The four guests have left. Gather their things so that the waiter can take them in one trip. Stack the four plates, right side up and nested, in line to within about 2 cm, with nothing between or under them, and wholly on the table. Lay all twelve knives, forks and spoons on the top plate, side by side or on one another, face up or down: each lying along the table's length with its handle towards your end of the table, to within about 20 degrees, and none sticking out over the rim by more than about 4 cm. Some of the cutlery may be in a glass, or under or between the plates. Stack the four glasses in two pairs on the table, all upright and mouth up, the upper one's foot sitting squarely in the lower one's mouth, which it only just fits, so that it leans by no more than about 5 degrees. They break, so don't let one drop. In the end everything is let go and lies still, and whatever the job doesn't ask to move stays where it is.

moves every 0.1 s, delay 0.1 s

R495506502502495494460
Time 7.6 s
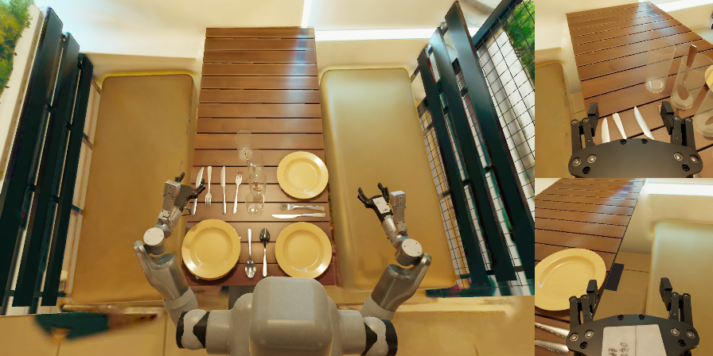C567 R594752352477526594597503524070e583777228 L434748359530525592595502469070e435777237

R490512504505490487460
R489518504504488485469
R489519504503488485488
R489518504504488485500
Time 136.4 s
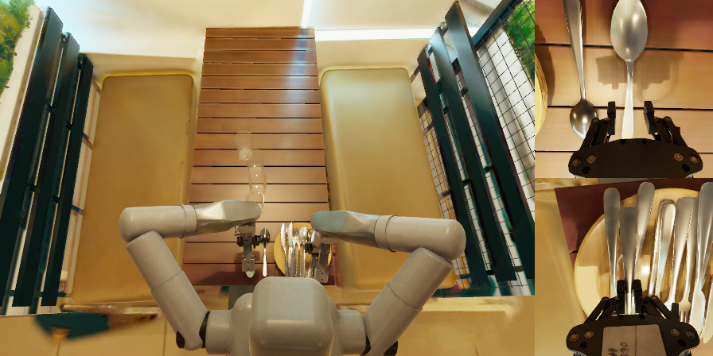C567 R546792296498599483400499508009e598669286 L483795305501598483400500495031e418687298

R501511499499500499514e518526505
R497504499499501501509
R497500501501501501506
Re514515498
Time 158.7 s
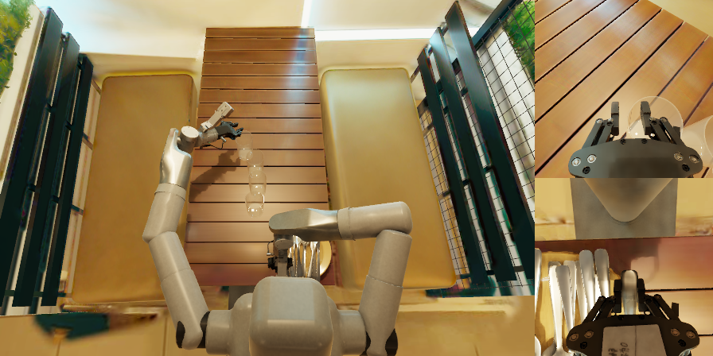C567 R516789283499594466400499502016e586689301 L473759419562555556567500426024e423717303

R533494499500502500490
R532494499e525483483
R533494499e523482482
R533494500501501499490
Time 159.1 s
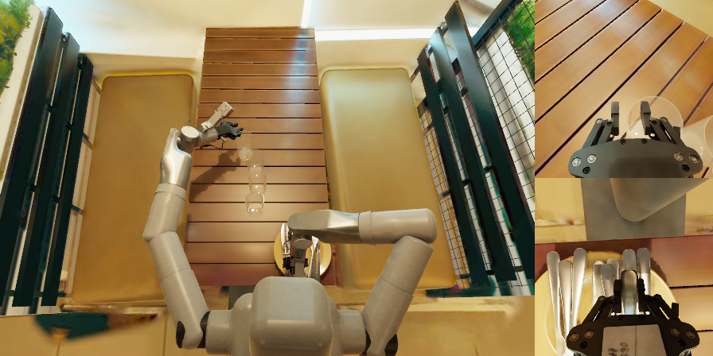C567 R529787282498594466400499503016e598685295 L473759419562555556567500426024e423717303

R532495499
R524506499500501500490
R517517499
R508520497
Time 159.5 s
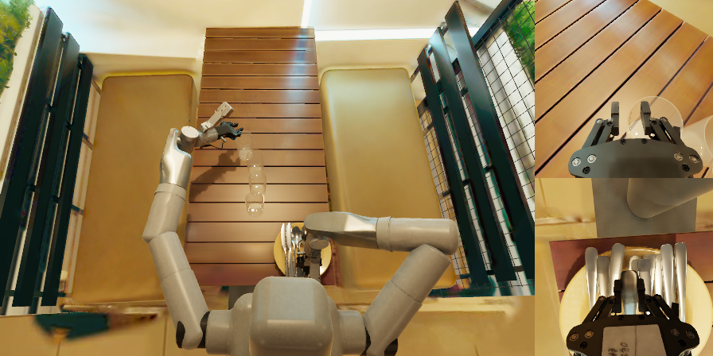C567 R539789283498595468400500505016e605684290 L473759419562555556567500426024e423717303

R503518497
R500511499499501500514
R500504499500501500509e504510501
R500501500500500500506e504508500
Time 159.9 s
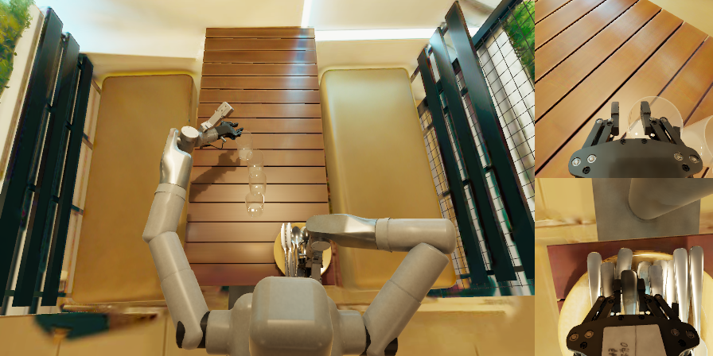C567 R540793282498594467400500506024e606687291 L473759419562555556567500426024e423717303

hold
R500491501
R500482502
R499472505
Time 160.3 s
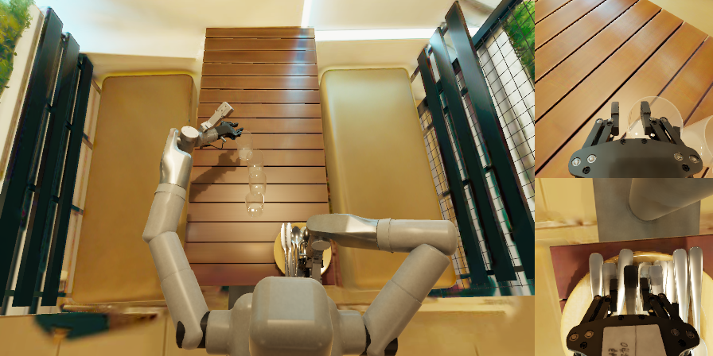C567 R540790282498594466400500506024e608686289 L473759419562555556567500426024e423717303

R500466505
R500479505
R500494504e498492498
Re497495500
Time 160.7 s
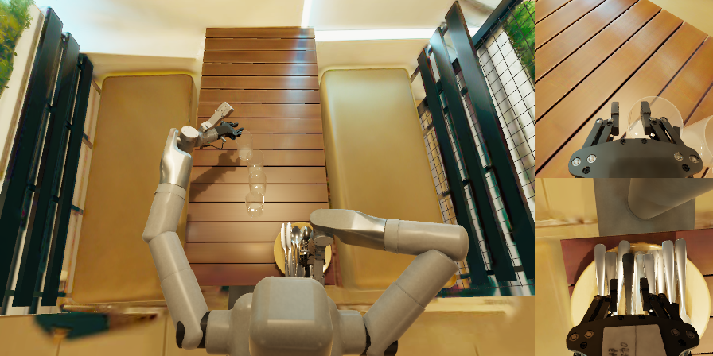C567 R540781283497594466400499506024e609682286 L473759419562555556567500426024e423717303

hold
hold
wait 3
L502509502
L504517504
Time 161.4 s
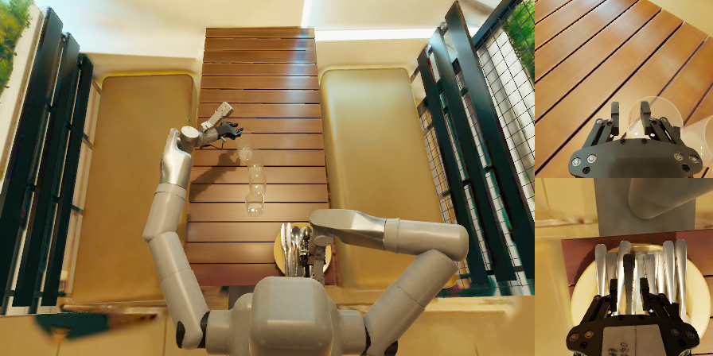C567 R540781283498594466400500505024e608681286 L473759420562554557567500426024e424718304

L504525502
L502525500
L500521499
L500516499
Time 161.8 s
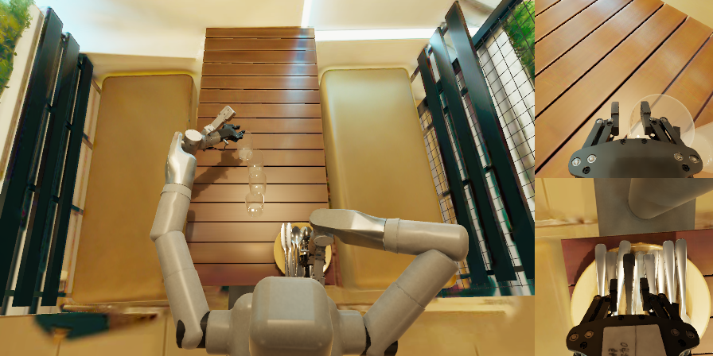C567 R540781283498594466400500505024e608681286 L474768420562555556567500426024e427720305

L500509499500499500476
L500504499500500500476
L499501499500500500488
L498501500
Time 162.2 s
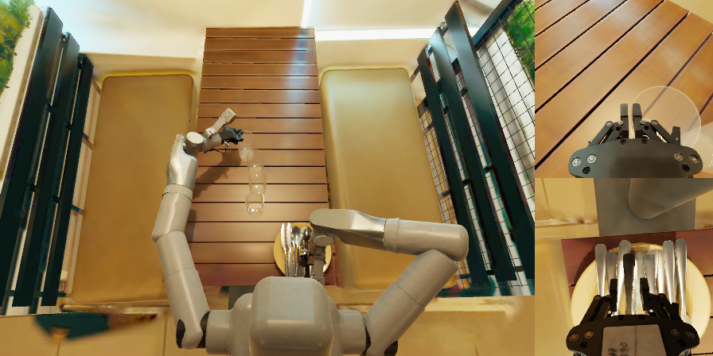C567 R540781283498594466400500505024e608681286 L475770420562555556567500426005e428721305

hold
hold
L498493501
L498486501
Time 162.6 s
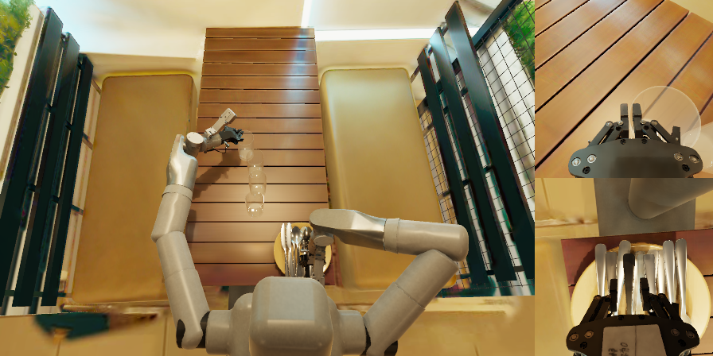C567 R540781283498594466400500505024e608681286 L474770420561555556568500426005e427721304

L500474501
L501467501
L501476502
L500489501
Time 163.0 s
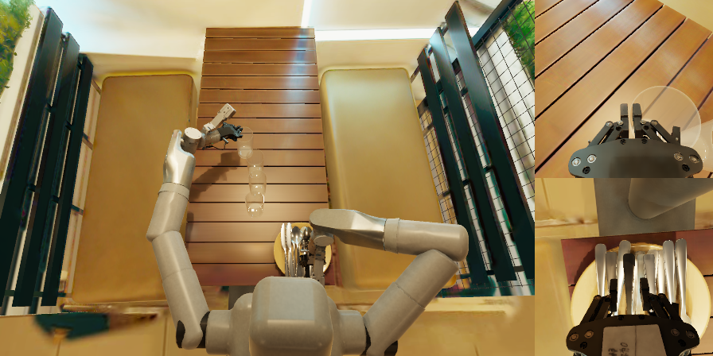C567 R540781283498594466400500505024e608681286 L474761420561555557568500426005e425718304

L501497500
L501497501
L501498501
L501497501
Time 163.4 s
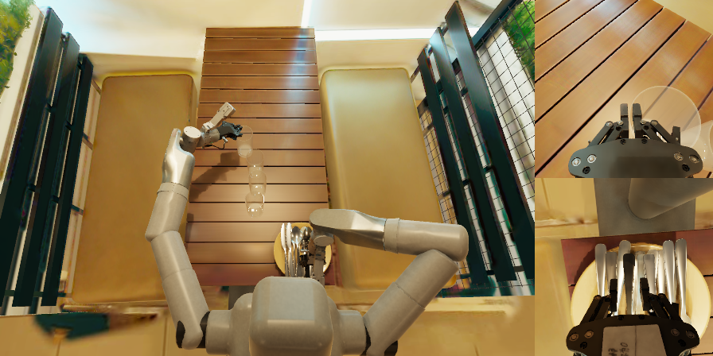C567 R540781283498594466400500505024e608681286 L474761420561556557568500426005e425717304

L502497501
L502497501
L502497500
L502497500
L501497501
L500497501
L501497501
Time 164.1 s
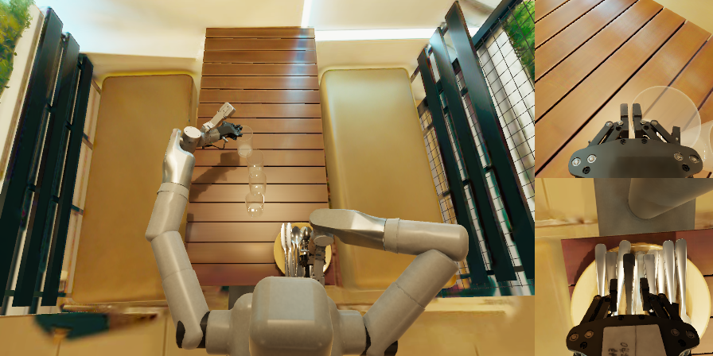C567 R540781283498594466400500505024e608681286 L474761420561556557568500427005e425717304

L502497500
L502497500
L502497500
L501497501
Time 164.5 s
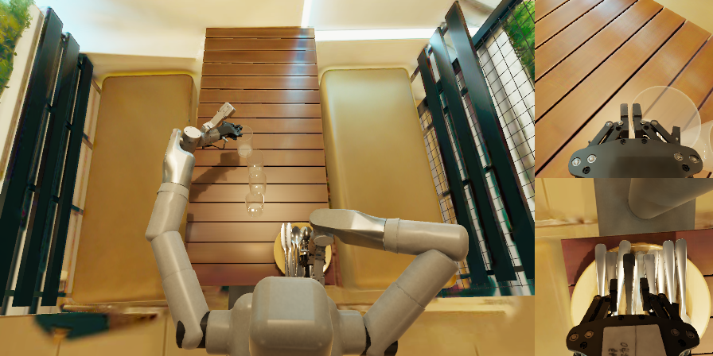C567 R540781283498594466400500505024e608681286 L474761420561556556568500426005e425717304

L501497501
L501497501
L502497500
L502496500
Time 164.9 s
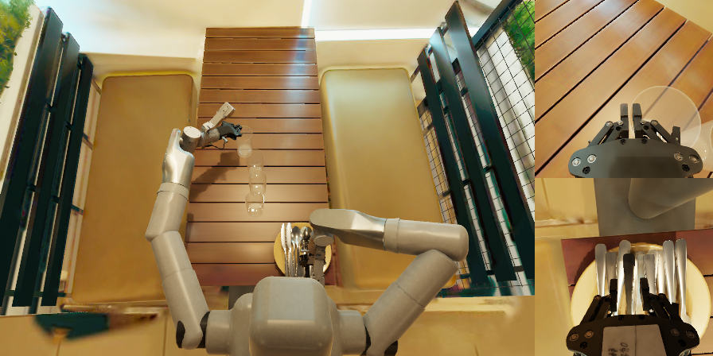C567 R540781283498594466400500505024e608681286 L474761420561556557568500427005e425717304

L502496500
L501497501
L501497501
L501497501
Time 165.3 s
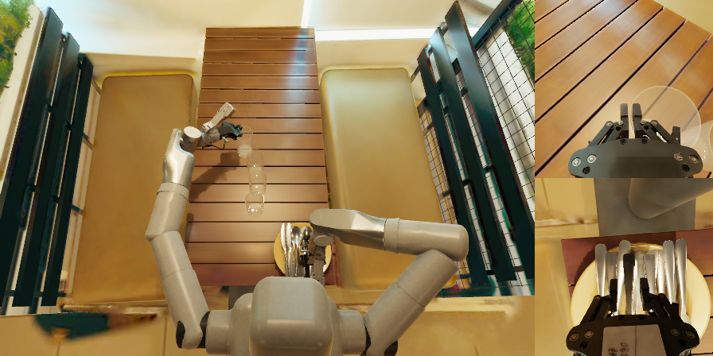C567 R540781283498594466400500505024e608681286 L474761420561556557568500427005e425717304

L502497500
L502497500
L501497501
L500497501
L501497501
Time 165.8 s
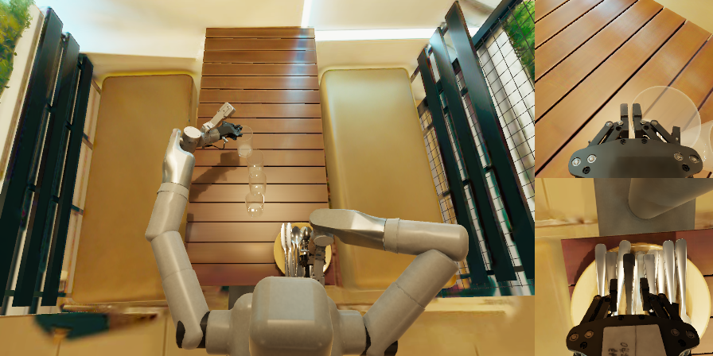C567 R540781283498594466400500505024e608681286 L474761420561556557568500427005e425717304

L502496500
L502496500
L502497500
L501497501
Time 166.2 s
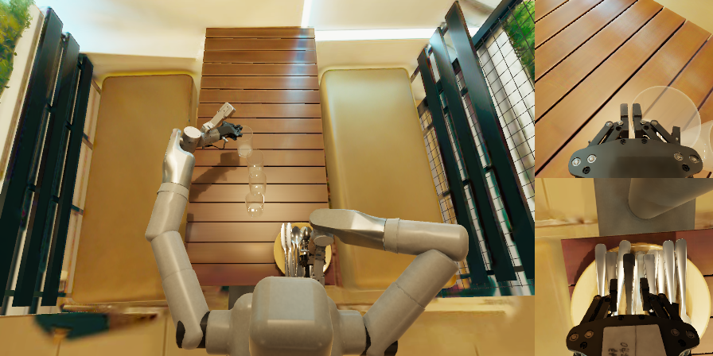C567 R540781283498594466400500505024e608681286 L474761420561556556568500426005e424717304

L501497501
R494497511499508502500 L495485497
R489494522499516504500 L490474494501500498496
R489494526499517504500 L483466493503500497496
